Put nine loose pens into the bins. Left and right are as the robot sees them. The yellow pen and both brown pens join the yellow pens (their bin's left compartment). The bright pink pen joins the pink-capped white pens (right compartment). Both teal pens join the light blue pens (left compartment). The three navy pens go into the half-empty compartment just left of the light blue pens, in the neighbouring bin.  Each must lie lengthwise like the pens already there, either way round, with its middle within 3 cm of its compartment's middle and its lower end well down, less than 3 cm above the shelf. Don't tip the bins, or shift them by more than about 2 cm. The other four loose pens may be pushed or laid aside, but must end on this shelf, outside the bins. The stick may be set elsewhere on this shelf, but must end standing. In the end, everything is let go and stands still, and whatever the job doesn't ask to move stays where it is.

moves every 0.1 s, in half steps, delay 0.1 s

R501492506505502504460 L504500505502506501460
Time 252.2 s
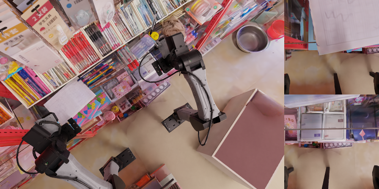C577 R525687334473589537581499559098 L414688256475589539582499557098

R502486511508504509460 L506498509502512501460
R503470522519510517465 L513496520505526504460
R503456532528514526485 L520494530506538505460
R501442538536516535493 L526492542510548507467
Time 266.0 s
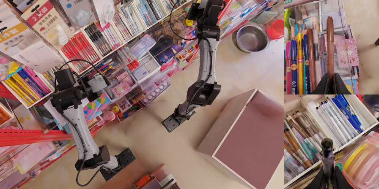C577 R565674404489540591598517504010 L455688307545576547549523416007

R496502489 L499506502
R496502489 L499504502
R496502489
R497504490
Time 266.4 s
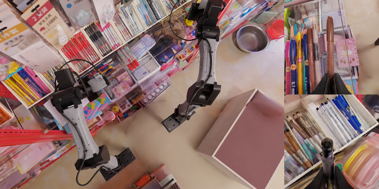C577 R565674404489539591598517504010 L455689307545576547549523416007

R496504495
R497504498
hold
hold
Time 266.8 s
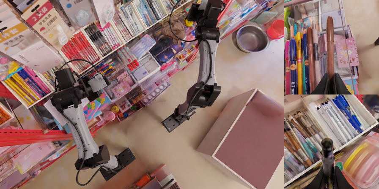C577 R564674403489539592598517505010 L455689307545576546549523416007

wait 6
L495498496503492500494
L489494492506486499494
L478486486512474497494
L466466482522462497494
L456450479530452497494
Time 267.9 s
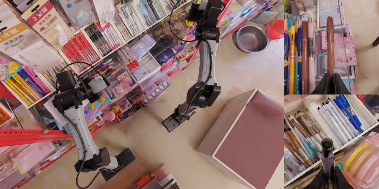C577 R564674403489538592598517505010 L453692304544575549556520419007

L452444484533448500494
L448448488533446500494
L445454493531446499494
L440458492531444496494
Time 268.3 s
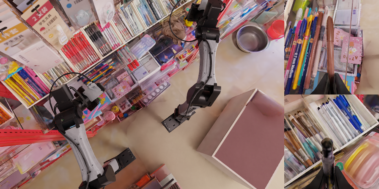C577 R564674403489538592598517505010 L448688299532568566573527437007

L438454493531442496494
L434452490532442497494
L432448491534442498494
L423448489534440498494
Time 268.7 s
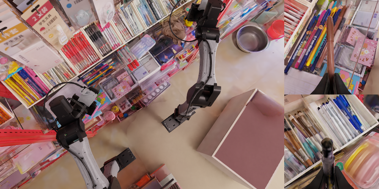C577 R564674403489538592598517505010 L441685296516560578587529460007

L418450488532440497494
L407450490532440497494
L400450489533440500494
L393450489533442500494
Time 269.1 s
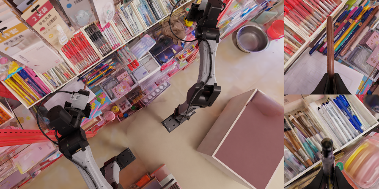C577 R564674403489538592598517505010 L430683293496552585595529487007

L390450489533446500494
L410450492529456502494
L410450492529458502494
L408452493529456502494
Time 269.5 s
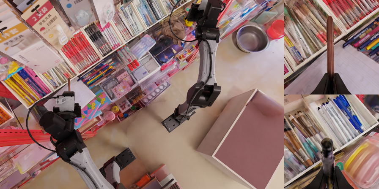C577 R564674403489538592598517505010 L418680292479545587596527510007

L414460490526460502494
L409464491524458501494
L403464489526456502494
L413464489523460503494
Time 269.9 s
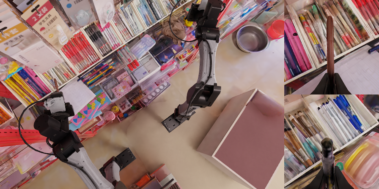C577 R564674403489538592598517505010 L406679291465539585593523528007

L408462488526458502494
L405458486528456503494
L412458486525460504494
L407456490525460504494
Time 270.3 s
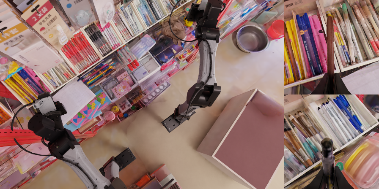C577 R564674403489538592598517505010 L394679290451536580587519545007

L402450496525462507494
L393440499527462508494
L391438508526468509494
L397438517523474513494
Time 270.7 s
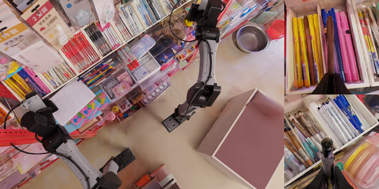C577 R564674403489538592598517505010 L380680291442535574581514557007

L401442525520480513494
L429446517518484513494
L436452514516488512494
L443454512514490511494
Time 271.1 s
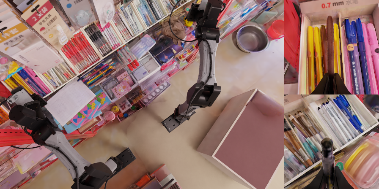C577 R564674403489538592598517505010 L369681296439533572578513561007

L441454515513490512494
L454470511510490510494
L472480504508492509494
L478480499508492509494
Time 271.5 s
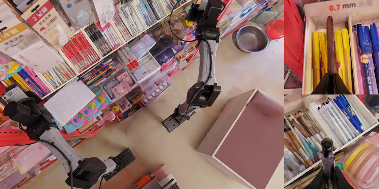C577 R564674403489538592598517505010 L364682299438534571578513562007

L481476498508492509494
L481482498507492508494
L481488498507492508494
L481490498507492508494
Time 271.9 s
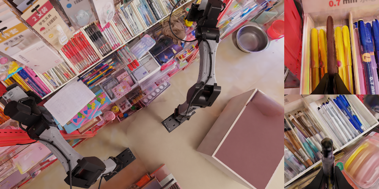C577 R564674403489538592598517505010 L363683299438534571578513562007

L481490498505492506494
L484494498505492506494
L484492498505492506494
L485486496507492508494
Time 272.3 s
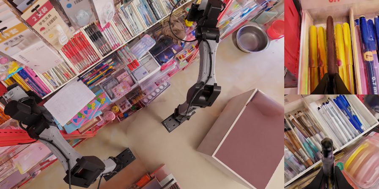C577 R564674403489538592598517505010 L363685300438535570578513562007

L485484496507492508494
L485484496507492508494
L485484496507492508494
L485482496507492508494
L488484496505494506494
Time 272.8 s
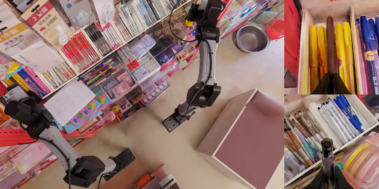C577 R564674403489539592598517505010 L362684300437534570577513563007

L491488498504494505494
L494492498
L497498498
hold
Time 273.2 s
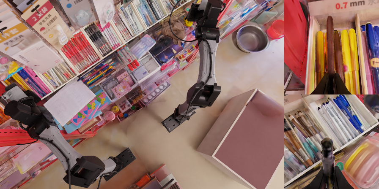C577 R564674403489539592598517505010 L361682299434531569575514565007

hold
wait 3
R500500500500500500533 L502500501500502500514
R500500500500500500533 L502500501500502500511
R502496501501502498524 L502500501500502500508
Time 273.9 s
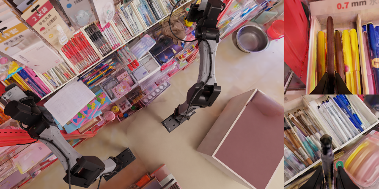C577 R564678402488543590598518504041 L361683299434531569575514565018

R502476507508502499500
R503468510514502498500
R506468509514502498500
R508460486512502497500
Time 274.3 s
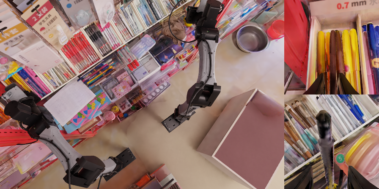C577 R563678402488542590598518505041 L361683299434531569575514565018

R510458460508502499500
R506452432507498498500
R501448410507496498500
R501460423504496498500
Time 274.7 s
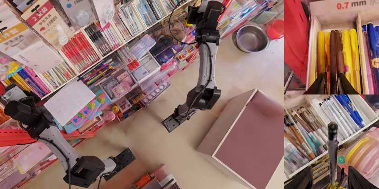C577 R563672396488538592598517506041 L361683299434531569575514565018

R476476432502486494500 L509486494
R453492439499478492500 L515472486498504499500
R437502434496472489500 L522460481
R448500446497478490500 L522456481
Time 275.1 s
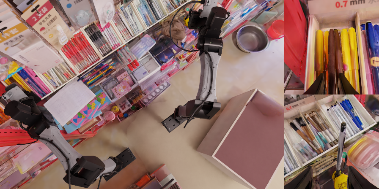C577 R560667387484537592598514512041 L361684299436533569576513564018

R441492445501474488500 L546446469499510504500
R438494443501472488500 L569446459497516508500
R426496436502468487500 L587452448496522509500
R440498447500474490500 L573468457494518508500
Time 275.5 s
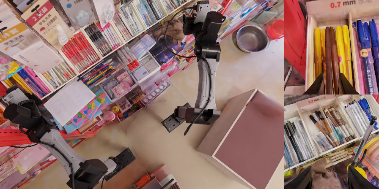C577 R550665379474536590597509524041 L368679294439533572579514560018

R439500448501472488500 L569484462492520504500
R435508450502470487500 L569496465490520503500
R423514446501466486500 L577504458487522500500
R417516444502464484500 L571496463490518503500
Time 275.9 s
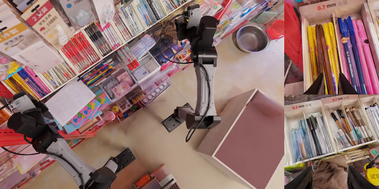C577 R540664373464536586592503538041 L378678289446535576584517552018

R417516447505464484500 L557488471492516504500
R424520452505466484500 L544492478493512502500
R424522452505466484500 L529500485494508501500
R422520454505464484500 L520502487494506501500
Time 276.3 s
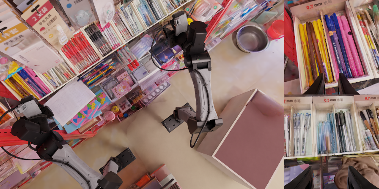C577 R526666366451536579584496554041 L384676286450535579587520546018

R425518453506466485500 L514500491
R425518453506464485475 L512494491
R426518452508464483475 L512494491
R428516456506466485486 L512492491
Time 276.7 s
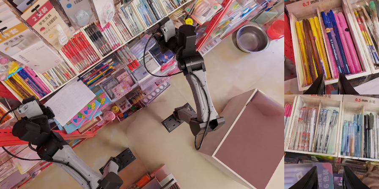C577 R513668360440538571572488568018 L385677285451536579587520545018

R427520454506466485500 L510492493
R424524455505466484500 L506492495
R429528458503466482500 L504496498
R426532462503466482500
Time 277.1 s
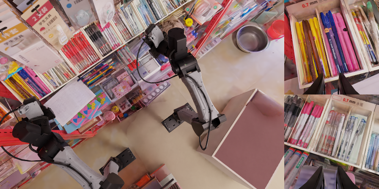C577 R500669353430539560557480579017 L386676284451536579587521544018

R427532464505468481500
R428524463506468482500
R429518461508468483500
R431512465508468483500
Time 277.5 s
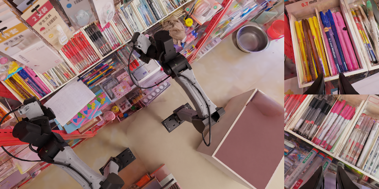C577 R487674347424544548540475588017 L386677284451537579587521544018

R437510467508470483500
R435514463509466482500
R434520458509462482500
R451518465508468483500
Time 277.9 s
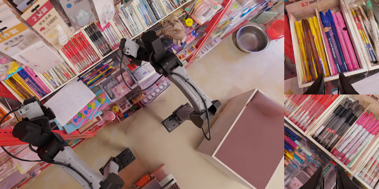C577 R475676341420548536523468592017 L386677284451537579587521544018

R451520462508464483500
R447520457509458482500
R439520448510450480500
R438526443510446480500
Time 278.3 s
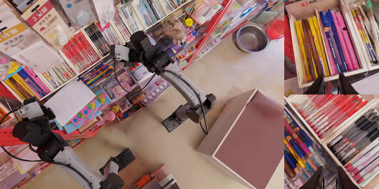C577 R466678336418553524503462593017 L386677284451537579587521544018

R445530440510444477500
R449530438510444477500
R449530438510444477500
R456530439507448478500
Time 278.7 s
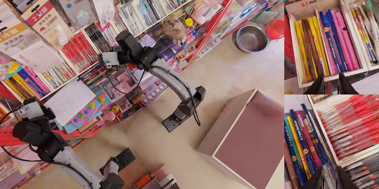C577 R455680330420559507475456587017 L386677284451537579587521544018

R472528451503458482500
R481532458501466483500
R488534466498472483500
R486532469496474485500
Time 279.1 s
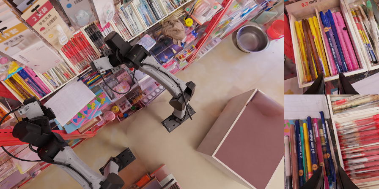C577 R449683325424565497458455579017 L386677284451537579587521544018

R489530472495478486500
R495530476492484487500
R501528483490488490500
R501526486490492490500
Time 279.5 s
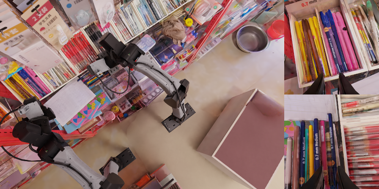C577 R447686324427568492451456575017 L386677284451537579587521544018

R501528488489494492500
R500528490489494492500
R500524490490494493500
R501520488492494494500
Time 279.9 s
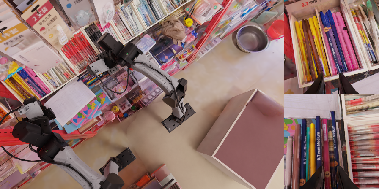C577 R446689324429570491450459576017 L386677284451537579587521544018

R502514487491494496500
R504508488492494497500
R504508488492494497500
R504508488492494497500
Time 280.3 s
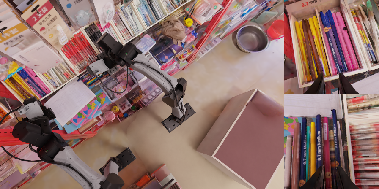C577 R446689324429570490449459576017 L386677284451537579587521544018

R503508490492496497500
R503508492494498498500
R502504497
hold
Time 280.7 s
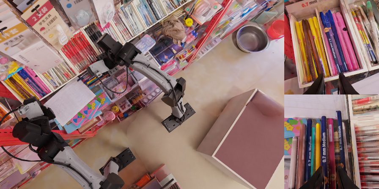C577 R446690322430570486447462576017 L386676284451537579587521544018

hold
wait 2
R504506498501498498500
R505512496501496498500
R504514498
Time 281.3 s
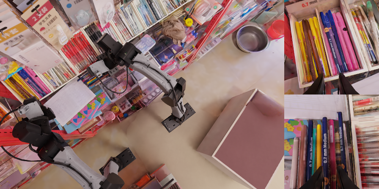C577 R446691322430570485446462576017 L386676284451536579587521544018

R501514498500496497500
hold
hold
hold
